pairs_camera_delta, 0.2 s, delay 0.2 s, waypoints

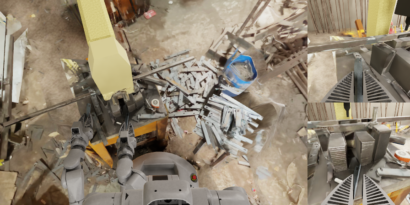R -150 126 1247, -6 -59 81, 100 -7 2, 20. L -371 73 1227, -6 -61 79, 100 -7 1, 18. Camera 1241, 0 -39 -92

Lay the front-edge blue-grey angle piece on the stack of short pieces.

R: position x=-4 y=-4 z=+6 rotation rx=+2.0 ry=+2.3 rz=+5.8 grip=+1 | L: position x=+40 y=+3 z=-45 rotation rx=+0.1 ry=+6.4 rz=+17.1 grip=-6
